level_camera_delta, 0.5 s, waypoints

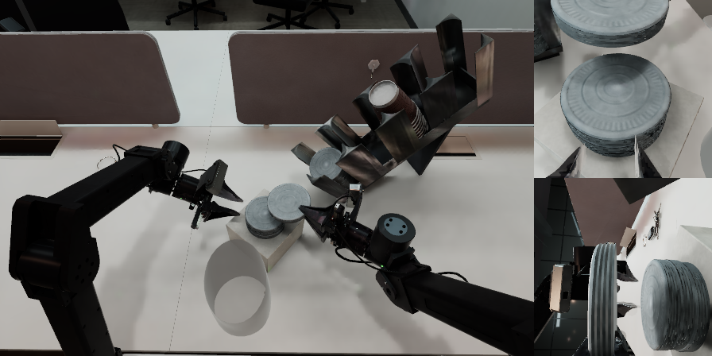R 75 552 329, -81 7 58, 12 99 4, 11. L -80 594 370, 90 42 -14, -15 0 -99, 35. Camera 733, -1 80 61, 100 1 0

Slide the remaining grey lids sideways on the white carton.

R540455519524546456489 L500506500500500500499
